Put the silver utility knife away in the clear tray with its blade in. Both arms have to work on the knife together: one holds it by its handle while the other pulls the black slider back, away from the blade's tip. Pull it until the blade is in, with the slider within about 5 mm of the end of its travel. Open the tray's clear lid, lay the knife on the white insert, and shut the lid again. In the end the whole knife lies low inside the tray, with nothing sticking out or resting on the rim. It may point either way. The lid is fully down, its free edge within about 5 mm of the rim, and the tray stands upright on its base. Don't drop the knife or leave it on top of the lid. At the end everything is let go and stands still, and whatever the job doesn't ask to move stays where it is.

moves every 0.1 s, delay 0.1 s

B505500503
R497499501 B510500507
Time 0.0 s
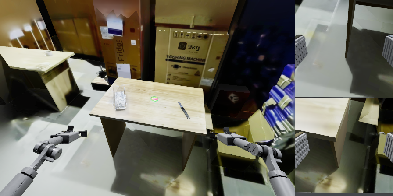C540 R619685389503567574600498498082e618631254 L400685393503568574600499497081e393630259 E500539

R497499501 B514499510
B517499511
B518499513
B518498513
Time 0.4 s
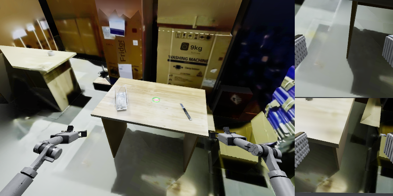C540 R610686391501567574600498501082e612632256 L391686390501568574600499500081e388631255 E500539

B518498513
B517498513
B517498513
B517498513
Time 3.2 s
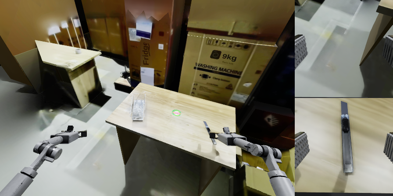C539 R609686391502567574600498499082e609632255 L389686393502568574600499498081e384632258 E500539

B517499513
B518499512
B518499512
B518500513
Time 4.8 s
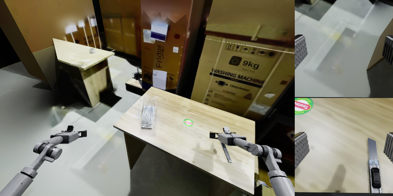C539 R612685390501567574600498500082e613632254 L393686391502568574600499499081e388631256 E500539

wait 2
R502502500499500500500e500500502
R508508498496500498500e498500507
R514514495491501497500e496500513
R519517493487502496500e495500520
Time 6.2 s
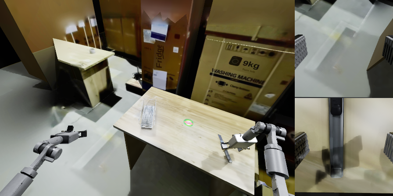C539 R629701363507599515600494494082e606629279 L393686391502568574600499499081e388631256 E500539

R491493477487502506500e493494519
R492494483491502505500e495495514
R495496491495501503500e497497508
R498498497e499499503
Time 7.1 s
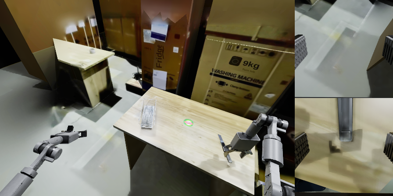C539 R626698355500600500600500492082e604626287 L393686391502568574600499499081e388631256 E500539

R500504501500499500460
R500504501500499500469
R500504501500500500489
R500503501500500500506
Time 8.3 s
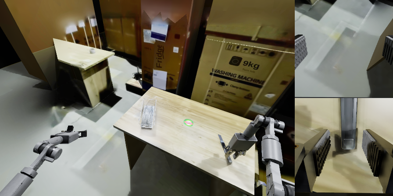C539 R625703357499600500600501494039e606626287 L393686391502568574600499499081e388631256 E500539

R500504501
R500503501e506499500
R500503501e507500500
R501504500
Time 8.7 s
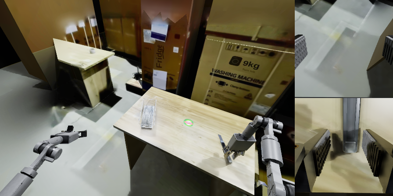C539 R625704358499600500600501495039e607626287 L393686391502568574600499499081e388631256 E500539

R501504500500499500500
R500504500
R500503500
R500502500
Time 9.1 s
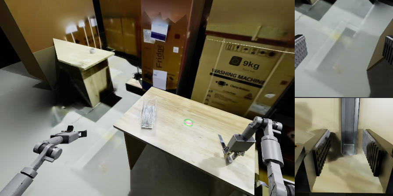C539 R625705358499600500600501495039e608626287 L393686391502568574600499499081e388631256 E500539

R500503500
R500503500
R500502499
R500502500
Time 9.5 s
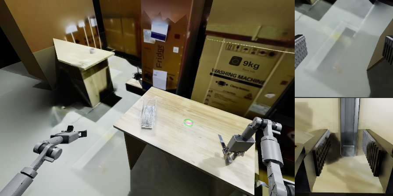C539 R625706357499600500600501495039e608626287 L393686391502568574600499499081e388631256 E500539

R500502500
R500502500
R500502500
R500502500
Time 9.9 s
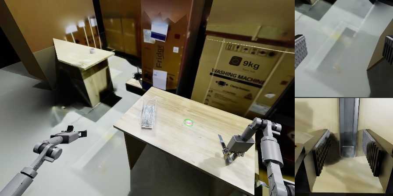C539 R625707357499600500600501495039e608626287 L393686391502568574600499499081e388631256 E500539

R500502500
R500502500
R500502500
R500502500
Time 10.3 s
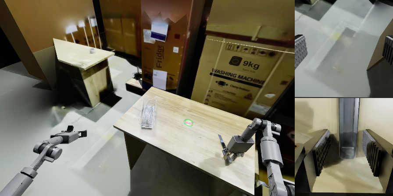C539 R626708357499600500600501495039e608626287 L393686391502568574600499499081e388631256 E500539

R500500500
R500500500
R500500500
R500499499
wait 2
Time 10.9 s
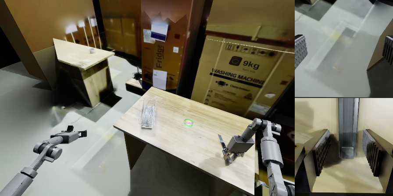C539 R626708357499600500600501496039e608626287 L393686391502568574600499499081e388631256 E500539

hold
hold
R499498500500500500482
R500497500500500500482
R500499500500500500469
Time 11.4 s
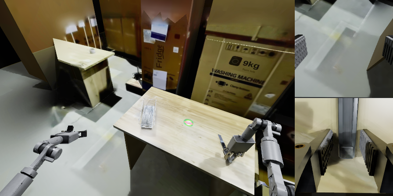C539 R626707358499600500600501496021e608626287 L393686391502568574600499499081e388631256 E500539

R500500500500500500480
R500500500500500500481
R500500500500500500481
hold
R500484500
R500468500
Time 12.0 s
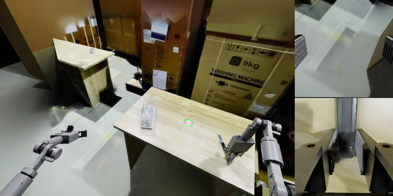C539 R625705356499600499600501496021e608626287 L393686391502568574600499499081e388631256 E500539

R495458502
R489452501
R483458501
R480466500
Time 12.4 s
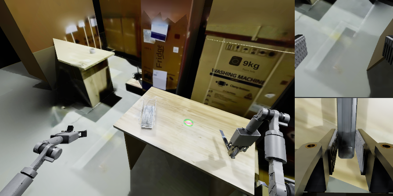C539 R622686356499600499600501495021e607625289 L393686391502568574600499499081e388631256 E500539

R479467499
R479467499
R488481501
R497496502
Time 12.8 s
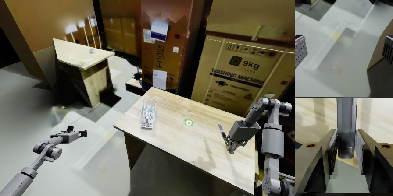C539 R613674356499600500600501496021e604624291 L393686391502568574600499499081e388631256 E500539

Re505500499
Re505500499
hold
hold
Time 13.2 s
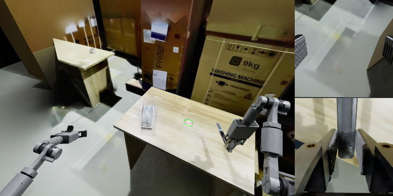C539 R613674356499600500600501496021e604624292 L393686391502568574600499499081e388631256 E500539

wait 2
B505498505
B509497510
B514495513
B516494516
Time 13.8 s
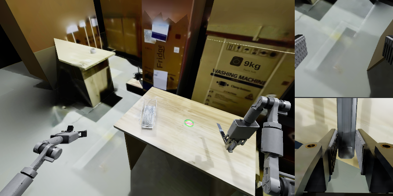C539 R612674357499600500600501496021e604624294 L392686391501568574600499500081e389631256 E500539

B517494516
B517493517
B516493517
B516493517
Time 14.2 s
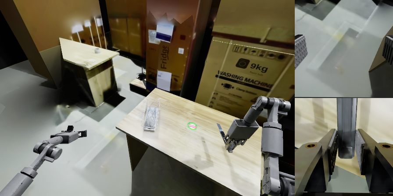C540 R613674357499600500600501496021e604624293 L393686391502568574600499499081e389631256 E500539

B516493517
B516493517
B516493517
B516493516
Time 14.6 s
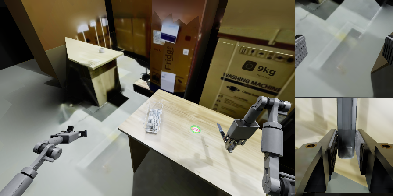C540 R610676351499600500600501496021e602625287 L390687385501568574600499499081e386632250 E500539

B516493516
B517493516
B517493517
B517493517
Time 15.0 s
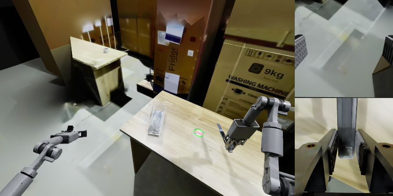C540 R614673357499600500600501497021e607623293 L394685390501568574600499500081e391630256 E500539

B516494517
B516494517
B516494516
B517494517
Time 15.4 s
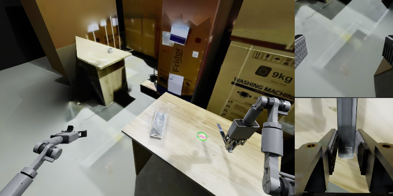C539 R611674360499600500600501497021e603624296 L390686393501568574600499500081e387631259 E500539

B517494517
B517494517
B517494517
B517495516
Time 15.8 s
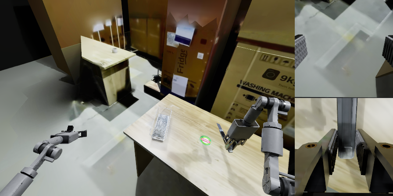C540 R609676355499600500600501495021e601626291 L390688391502568574600499499081e385633256 E500539

B517495516
B517495517
B517494517
B517494517
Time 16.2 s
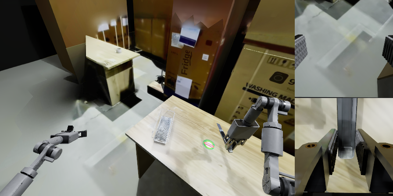C540 R615675354499600500600501497021e607625290 L395687387501568574600499500081e392632252 E500539

B517494517
B517494517
B517494517
B517494517
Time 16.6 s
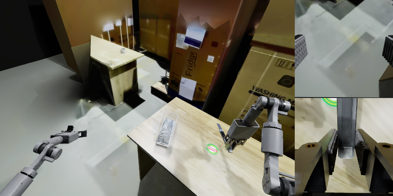C540 R613675355499600500600501497021e605625291 L393687388501568574600499500081e390632253 E500539

B517494517
B517495516
B517495516
B517495516
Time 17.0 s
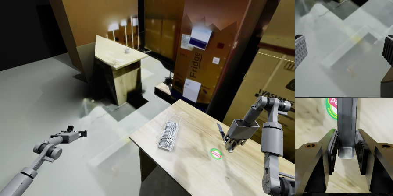C540 R611678353499600500600501495021e603628289 L391690388502568574600499499081e387635253 E500539

B516494517
B516494517
B512496512
B508498507
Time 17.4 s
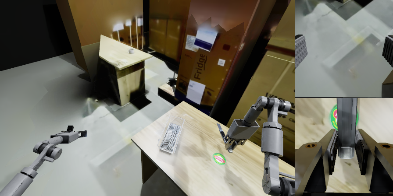C540 R611677354499600500600501496021e603626290 L391688388501568574600499499081e387634254 E500539

hold
hold
hold
hold
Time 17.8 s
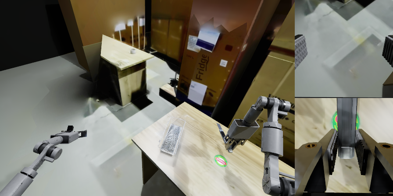C540 R614675355499600500600501495021e605625291 L394687391502568574600499498081e389632257 E500539

hold
L506500501500501500500e501500502
L523501503499506499500e502500505
L544501505499511498500e503500510
L563499505499516498500e505500513
L580498503499520497500e507500517
L593495499500524496500e509499520
